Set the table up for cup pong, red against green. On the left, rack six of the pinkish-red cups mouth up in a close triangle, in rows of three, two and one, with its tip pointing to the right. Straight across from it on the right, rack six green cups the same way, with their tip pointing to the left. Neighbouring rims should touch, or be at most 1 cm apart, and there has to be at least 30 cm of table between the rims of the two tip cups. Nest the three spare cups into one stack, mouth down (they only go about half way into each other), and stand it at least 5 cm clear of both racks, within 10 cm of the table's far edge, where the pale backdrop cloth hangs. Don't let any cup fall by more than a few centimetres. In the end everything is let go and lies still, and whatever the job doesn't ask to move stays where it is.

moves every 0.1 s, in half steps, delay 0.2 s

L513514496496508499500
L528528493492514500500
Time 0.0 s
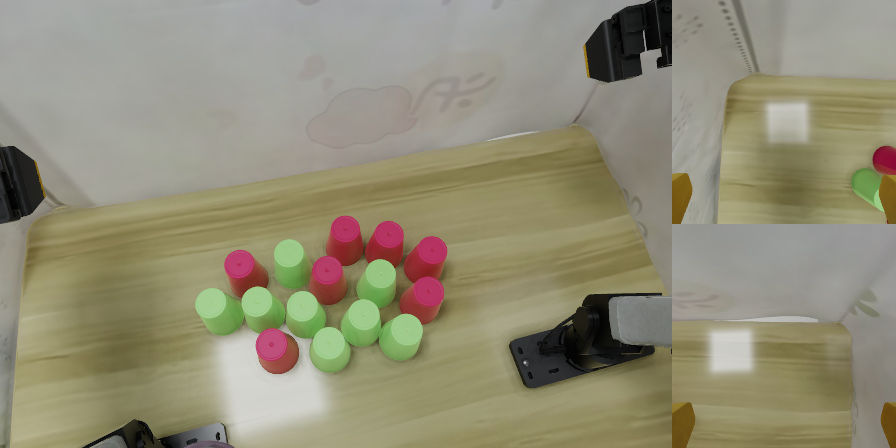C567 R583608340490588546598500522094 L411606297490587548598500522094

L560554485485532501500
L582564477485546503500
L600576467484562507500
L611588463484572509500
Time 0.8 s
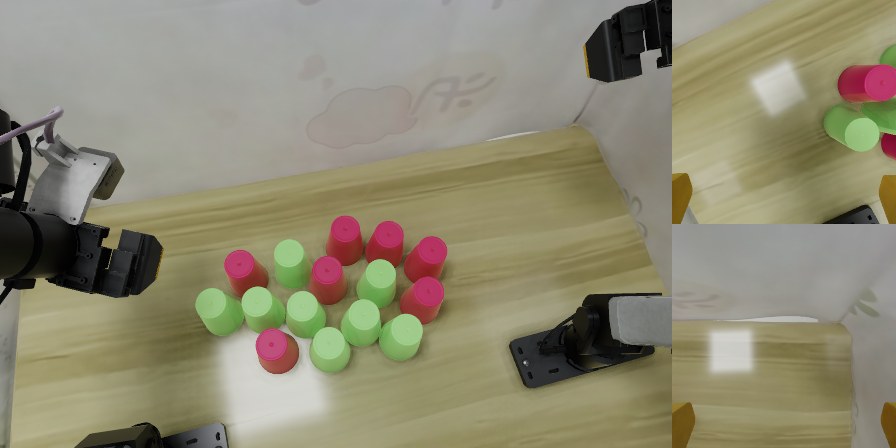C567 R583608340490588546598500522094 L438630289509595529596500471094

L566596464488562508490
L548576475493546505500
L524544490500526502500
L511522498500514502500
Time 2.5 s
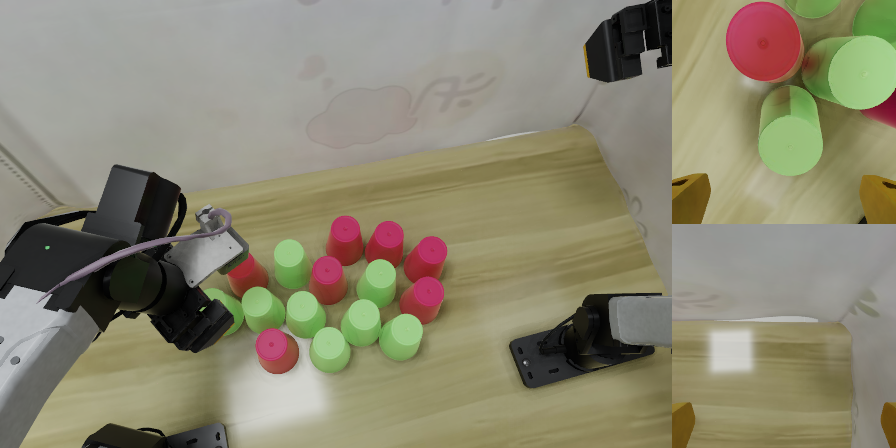C567 R583608340490588546598500522094 L455653282515598513570499429075

L506560499
L503556494494496501500
L501536496496494501500
L499520496496494501500
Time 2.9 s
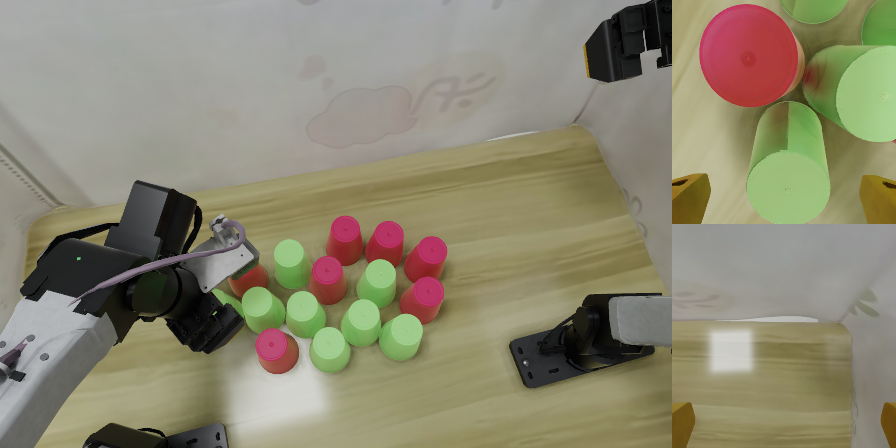C567 R583608340490588546598500522094 L457662283515598515569501427075

L498508498496496501500
L498504500
L500504500
hold
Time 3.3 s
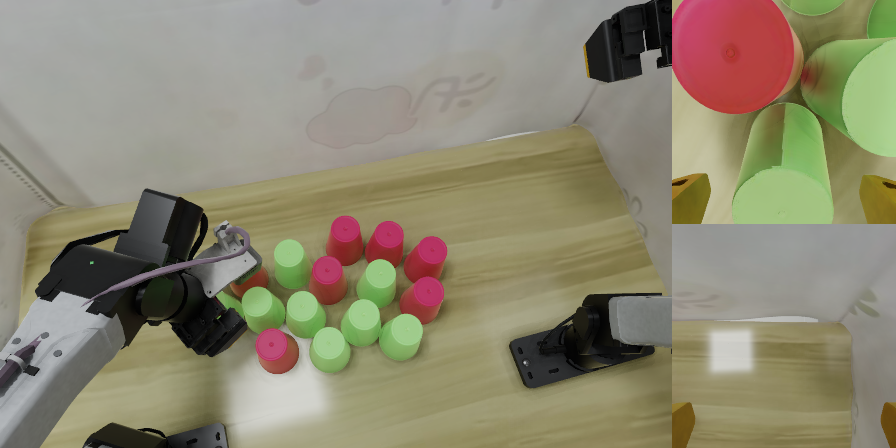C567 R583608340490588546598500522094 L457665283515598514569500428075

hold
hold
hold
hold
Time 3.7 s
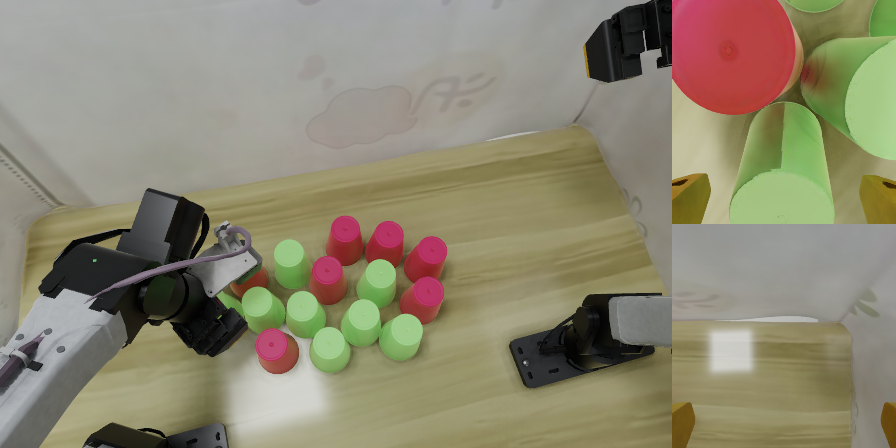C567 R583608340490588546598500522094 L457666282514598513570500428075

hold
R490512498503500505500 L500498502500500500460
R480526496504498511500 L500498502502500500460
R461542490516496523500 L502470513506500499481
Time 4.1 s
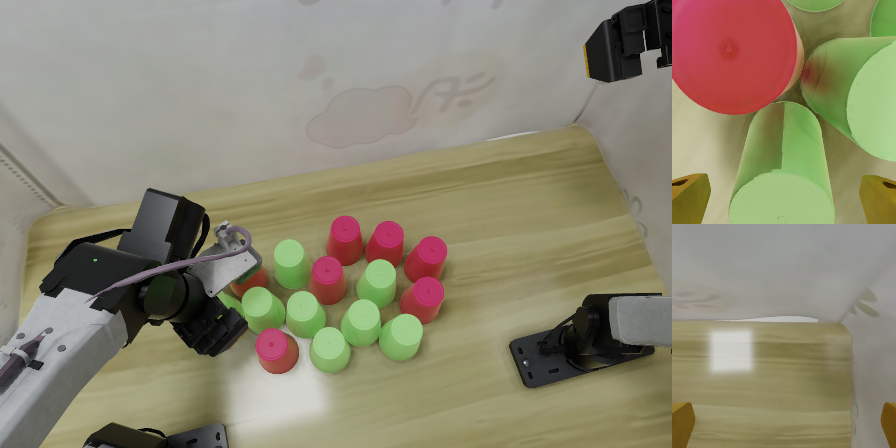C567 R583608340490588546598500522094 L457666282514598513570499429064

R442548487530494534500 L506440522511500498490
R414560469539488548500 L508400522511498494490
R396572459541480559500 L508372520512496492490
R383574442540468569500 L504370511517486485490
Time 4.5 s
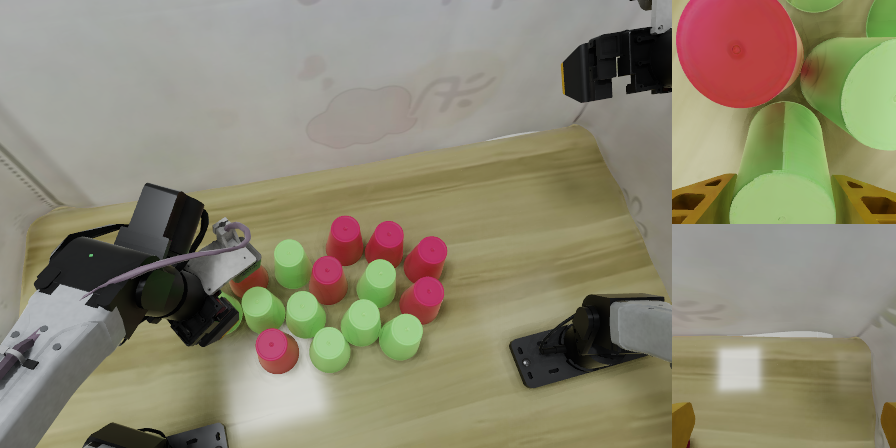C567 R579617341482580556597506523094 L457662283514598513570499429045

R374570435534460574500 L505376507523478478490
R371554420531446573494 L505420495525462464490
R369540409525436570494 L508458489526450452490
R373522398520426563500 L516478489528444438490
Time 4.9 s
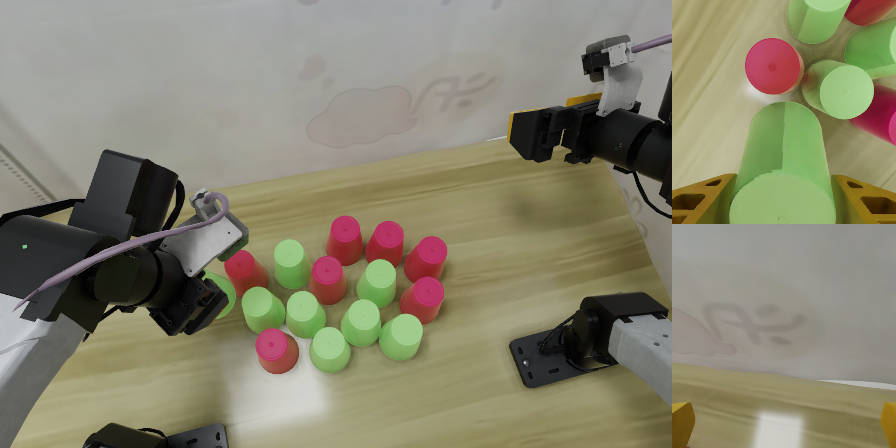C567 R562630336451549572587525543093 L457644284517596521575501434045

R377510388514420556500 L523486484524444429490
R388492376509414547500 L538480491526452419490
R397486370507410538500 L548476493525460413490
R405460371508406530500 L563472492518478408490
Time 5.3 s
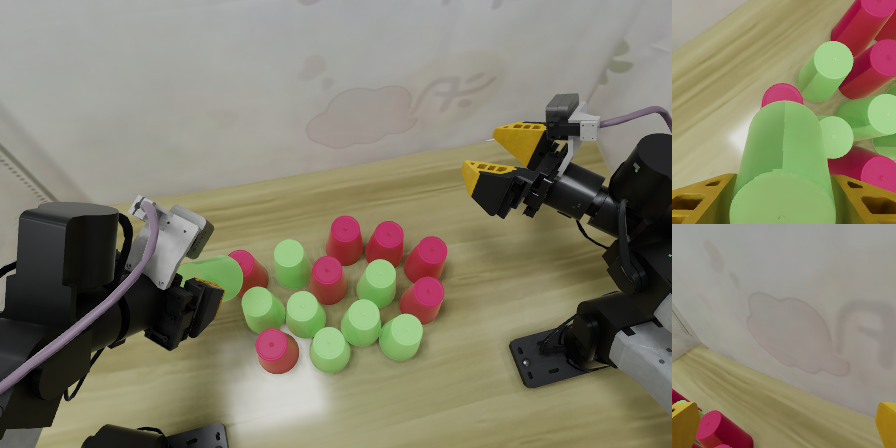C567 R545632325420515558560534573089 L458639284531584545588493453045

R410444374510406524500 L575470492513492403490
R424456387503418515500 L587472495504510405490
R437468404501432506500 L591474491498524408490
R459474439499458504500 L594478488491536421490
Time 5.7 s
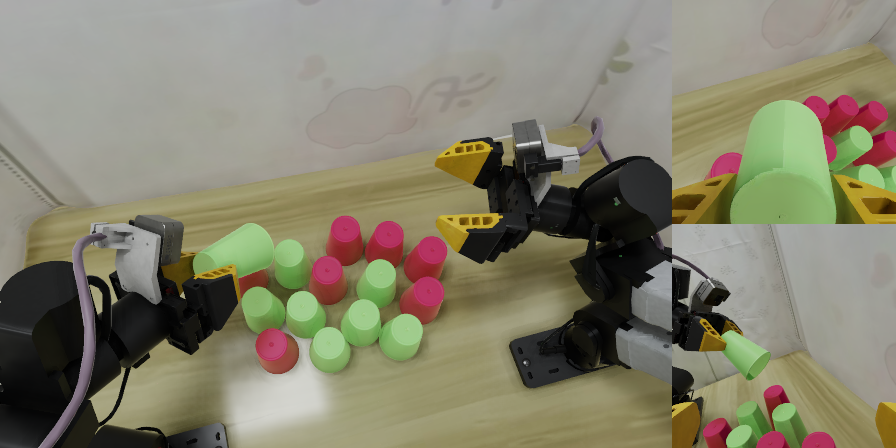C567 R526624304401490508505528596089 L467630287556544570582460460045

R474474468503478505500 L591482485487544430490
R484478487503490505500 L588490489481548443490
R491476496505494505500 L584498490477550453490
R494474499505496505500 L575498490479548463490
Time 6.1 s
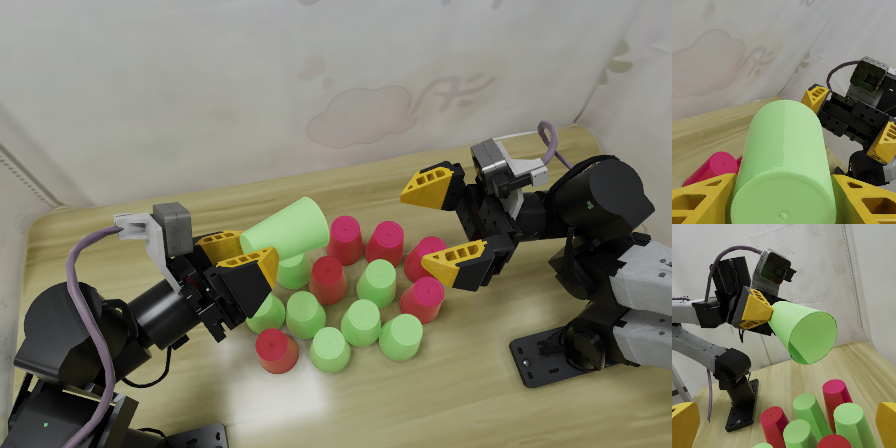C567 R520624294402490486483531594089 L482621290579507561551437442045

R494474499505496505500 L567498491481546472490
R494474499505498505500 L549508491481534482490
R494474499505498505500 L532510492484526487490
R496480499503498505500 L516502491491516492490
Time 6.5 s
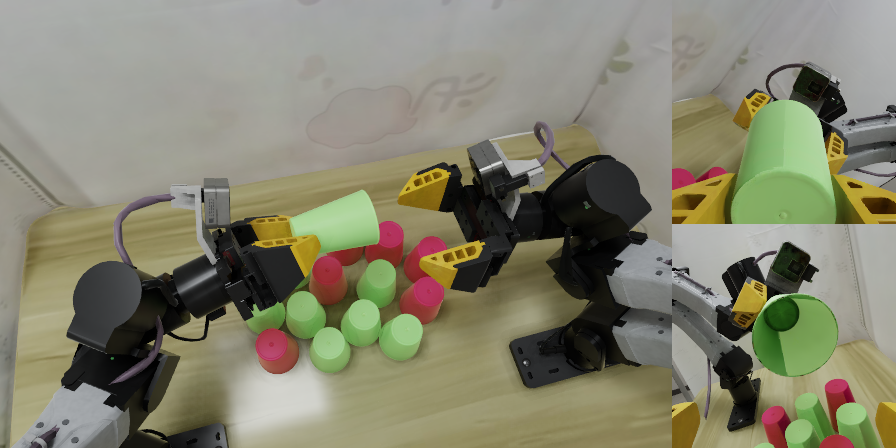C567 R519624294402490485483531594089 L494619291590492542523426436045

R498488500 L510502492493510497490
R500494498 L506498489498508500490
L504496491
L502496492
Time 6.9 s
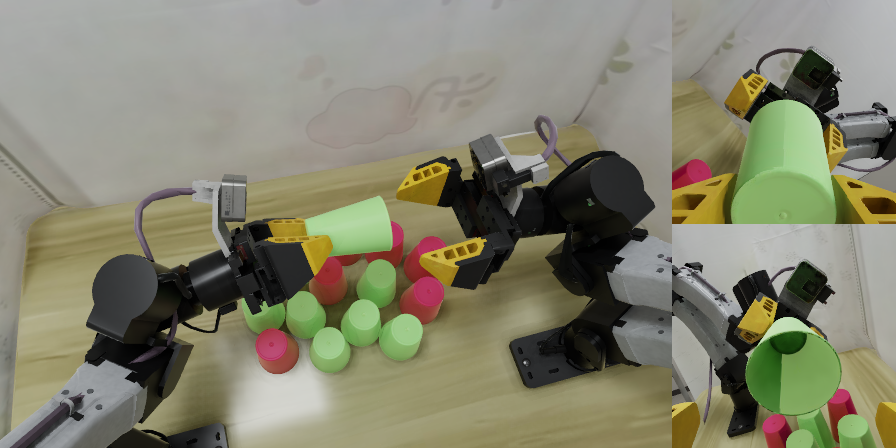C567 R519621294402488484481528594089 L497620291593490536515422440045

L502496492
L501496494
L501496496
L500496500
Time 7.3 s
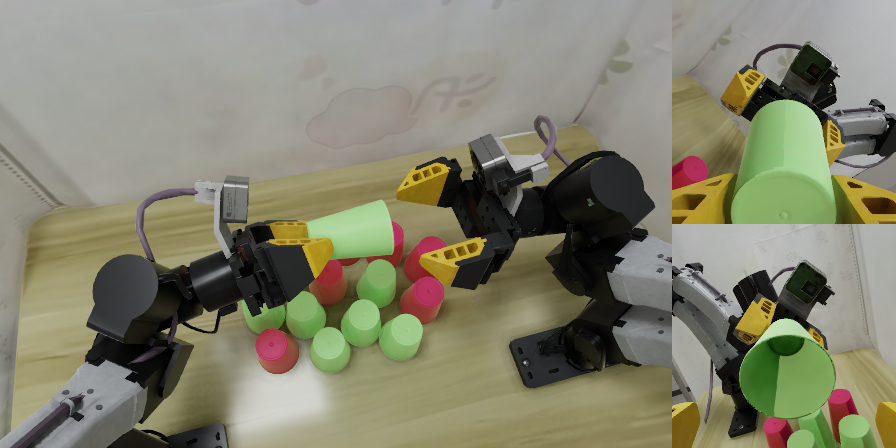C567 R519621294402488484481529594089 L497620291593490535514422440045

L500496500
L500496500
L498496502
L500496502
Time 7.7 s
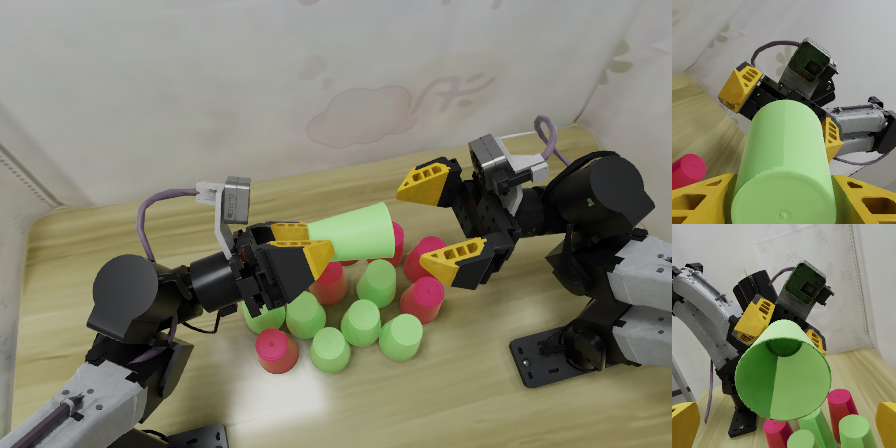C567 R519621294402488484481529594089 L497620290594490534514422439045

L500496500
L500496500
L500496502
L500496502
L500496502
L500496500
L500496500
L500496500
L500496502
L500496502
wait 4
R492498498
R484498497502498498500
R466494495
R451492499
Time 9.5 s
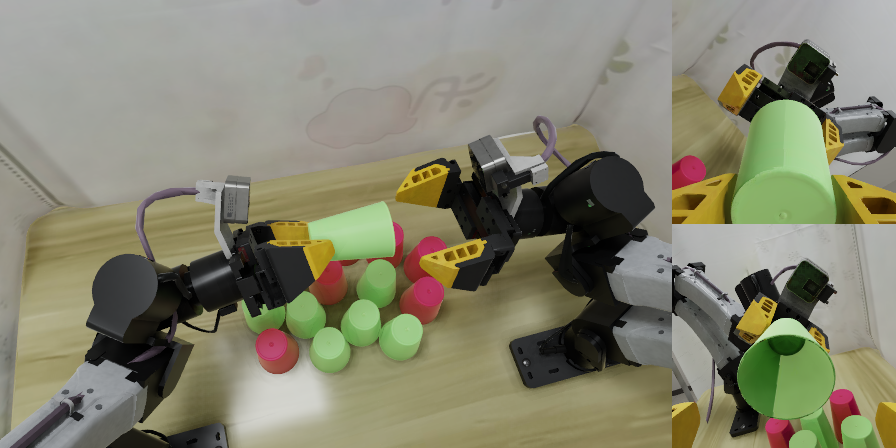C567 R518621293402488482479529594089 L497620290594490533514422439045

R450496505500506500500
R453500511500510500500
R468502516500510500500
R482500517502510500500
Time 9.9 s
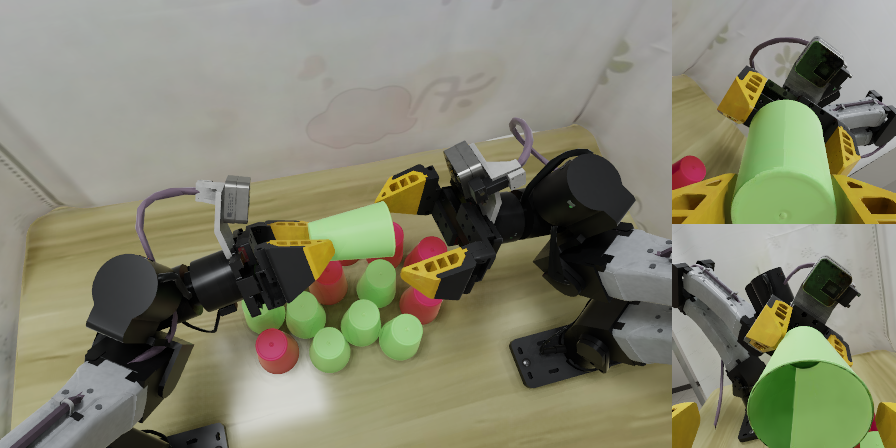C567 R512620289403488478475529593089 L497620290594490533514422439045

R491500517502510500500
R493500513502508500500
R494500511502506500500
R496502511
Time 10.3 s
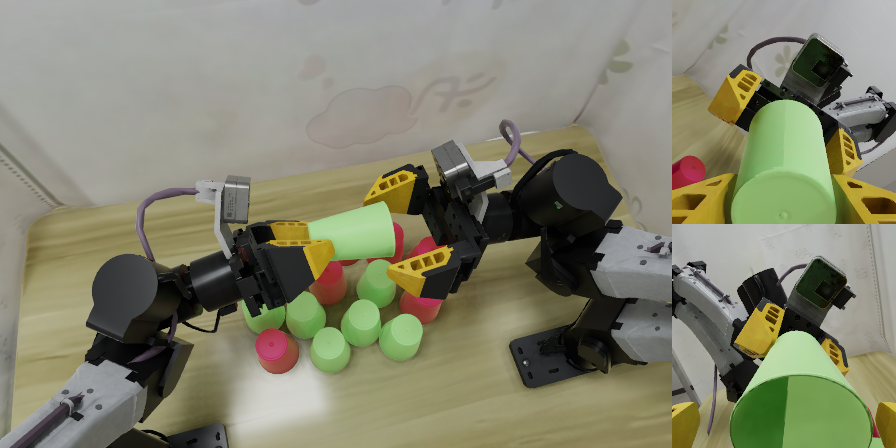C567 R509620290403488480477529593089 L497620290594490533514422439045

R496502509
R497502506
hold
hold
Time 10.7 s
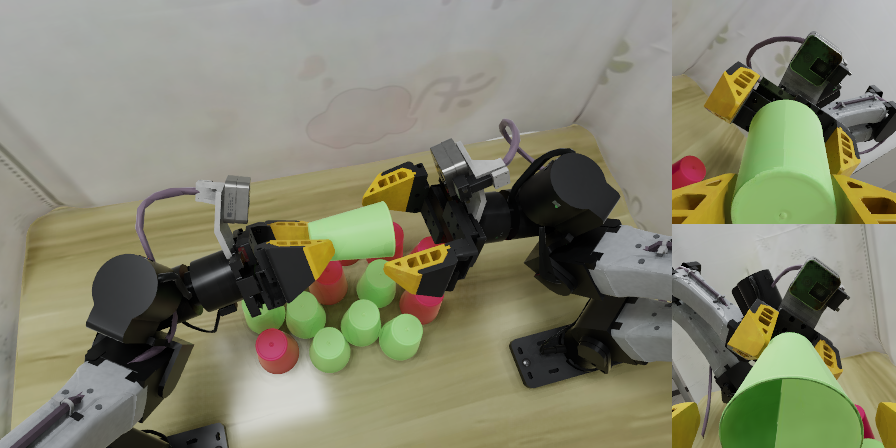C567 R509620291402488482479529594089 L497620290594490533514422439045

hold
hold
hold
R500500500500500500460
R500500500500500500460
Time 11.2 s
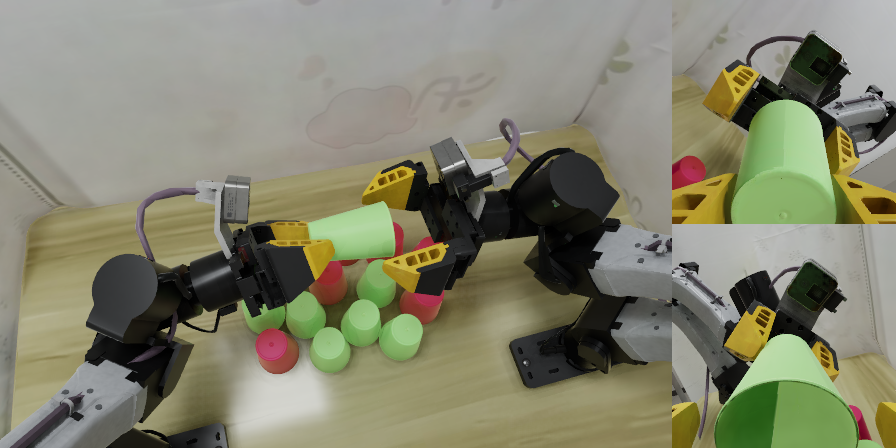C567 R509620292402488483480528594089 L497620290594490533514422439045

R500502500500500500481
R500500500500500500490
R500500500500500500490
R500500500500500500490
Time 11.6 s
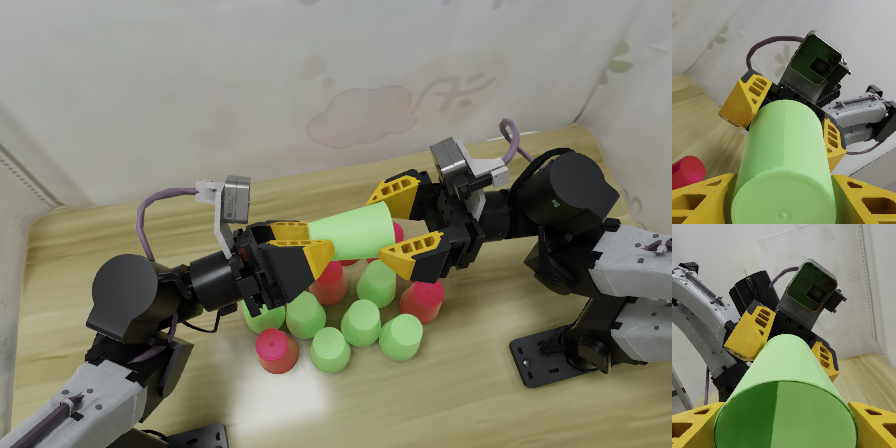C567 R509620292402488483480528594058 L497620290594490533514422439045

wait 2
R513520505497504495490 L489518496495498503526
R525538509496506489490 L478536490493496505526
R542556533500522482490 L481550482489496512516
R559566552504534478490 L490570478482498519500
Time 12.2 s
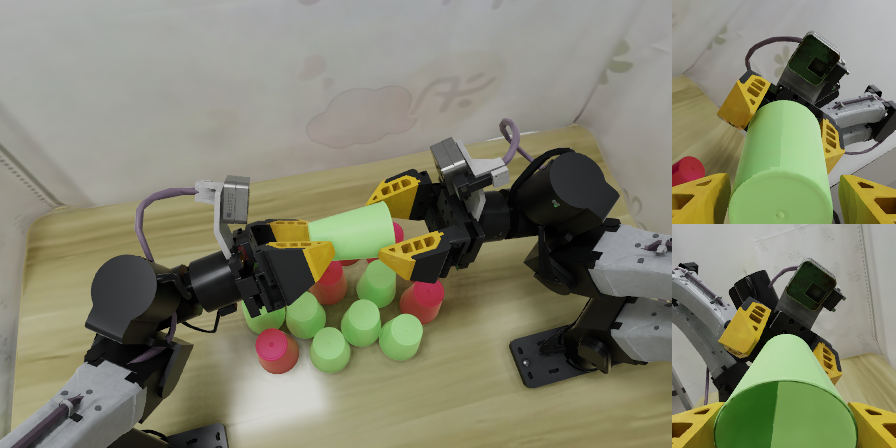C567 R509620292402489483481529594058 L497619290594489534514423438061

R571558585516552471490 L518574469484502531500
R575552606525562464490 L541576465488506542500
R586546611537562454490 L557574468495508558500
R592540614541560445490 L559556479505510568500
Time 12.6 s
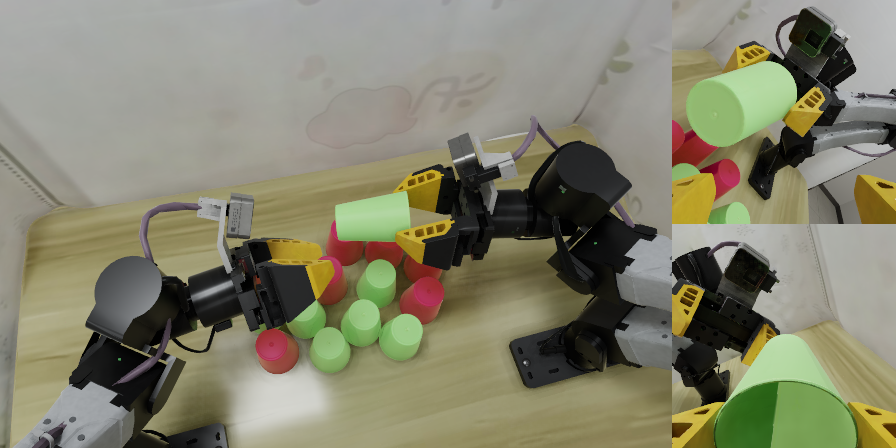C567 R518631302400506503505534594058 L497629285594506533523417448069

R603536608540550432490 L554544486514514576500
R610532603535542423490 L548542493516520583500
R620524595529528416490 L543536498522526586500
R627522588520518410490 L540530502524532586500
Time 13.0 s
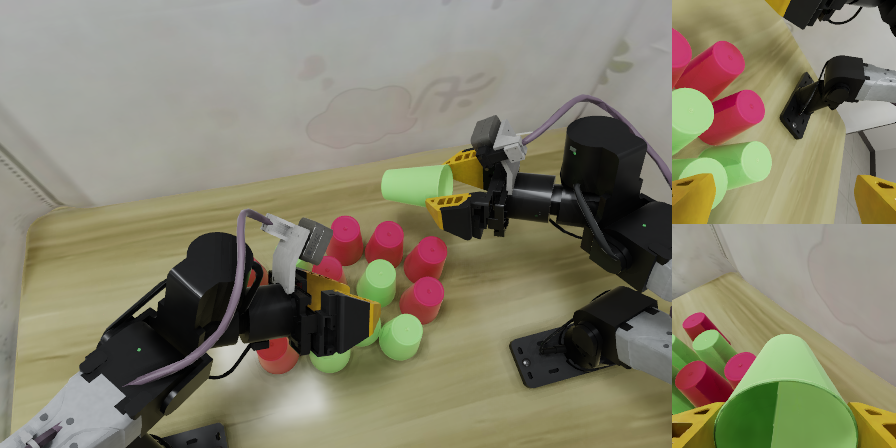C567 R533642318415540534543519588058 L508639277587545519548427452069

R638518578506504407490 L535524507524540584500
R646512567496494407490 L533520508525544582500
R656498555484480413490 L531514510523550580500
R663488544473472419490 L529512510521554580500
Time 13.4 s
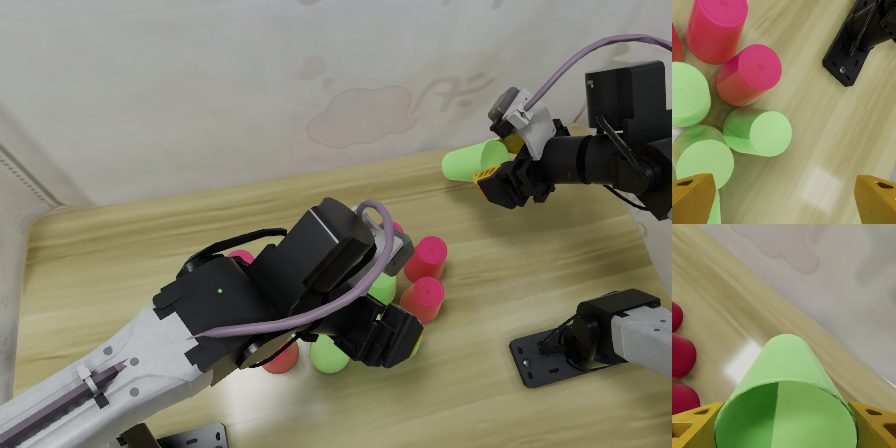C567 R554647330447576538557498582058 L515642274559580505565456438069

R651502530468466437490 L524518513518554573500
R635516518467464451490 L522528512515554568500
R594544500474468468490 L511552508510544555500
R559562491481474482490 L505572505506532542500
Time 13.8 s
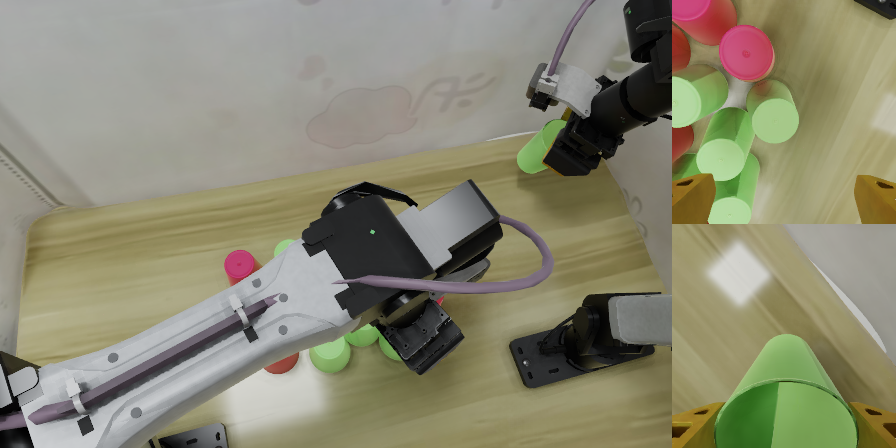C567 R579647336478596516547496588058 L521642273521598498556486418069

R529548489489484492490 L495566505503518527500
R514536489494492497490 L495554505503510517500
R507526485 L491536502502504511500
R503520482494500501490 L488532498500502510500
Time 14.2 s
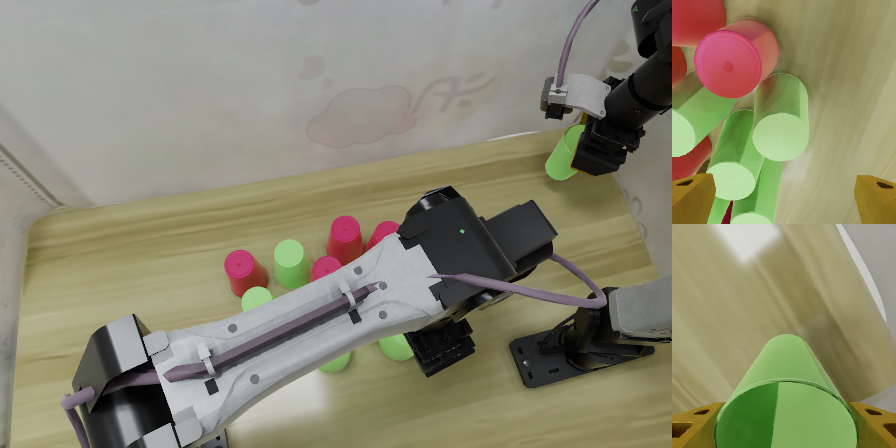C567 R588653338489599507536498593058 L524649273504600499543497410069

R504518480493502503490 L483532493497502514500
R501516482493502503490 L483532493495502513500
R501516482493502503490 L483532493495502513500
R501512486495502503490 L483532493495500513500
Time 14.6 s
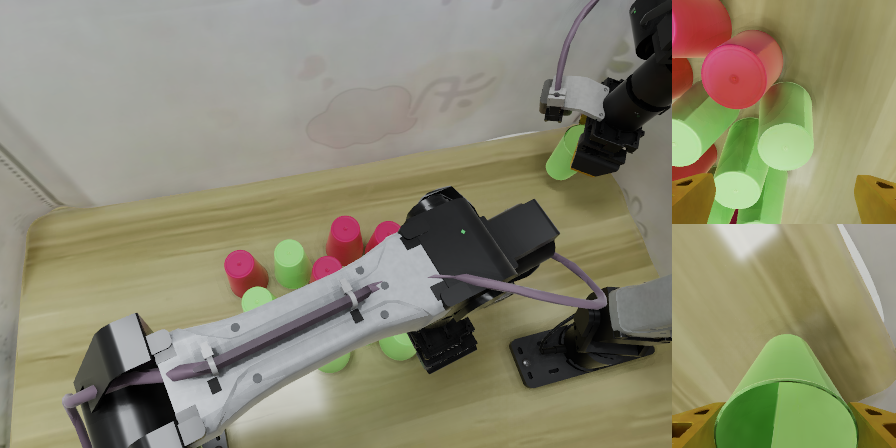C567 R589654338489599507534497594058 L524649274505600501542499409069

R500506492 L485530493496500511500
R499502496 L489522494498500510500
L493512497
L496504499
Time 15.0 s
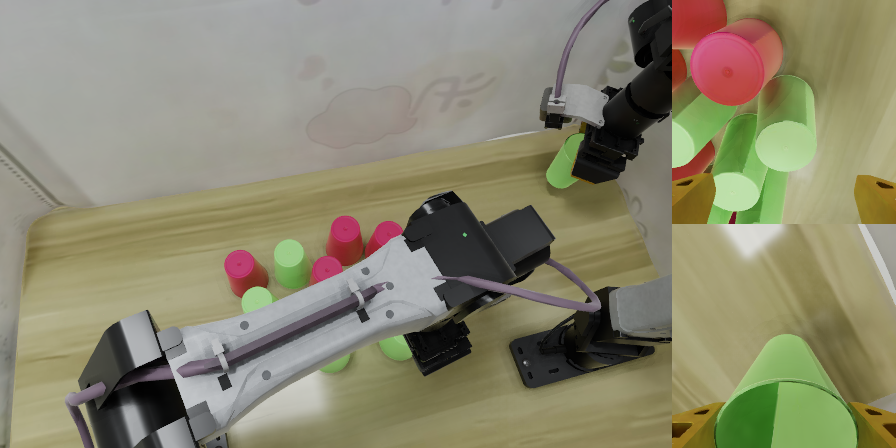C567 R589656336489599504535500594058 L523652274502600500542499409069

hold
hold
hold
hold
